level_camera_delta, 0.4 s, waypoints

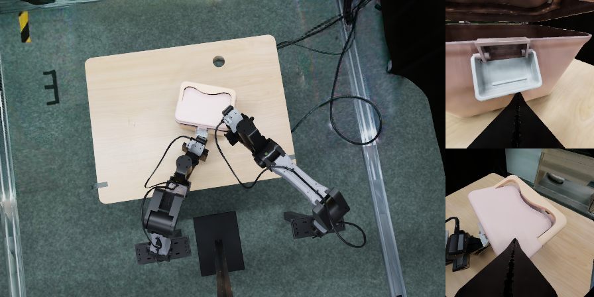R 44 1274 262, -55 60 58, 72 -1 69, 0. L -34 1406 227, 43 27 86, 90 -1 -44, 0. Camera 1456, 3 99 12, 100 -3 0

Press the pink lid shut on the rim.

R503514486498501498500 L500500500500500500500
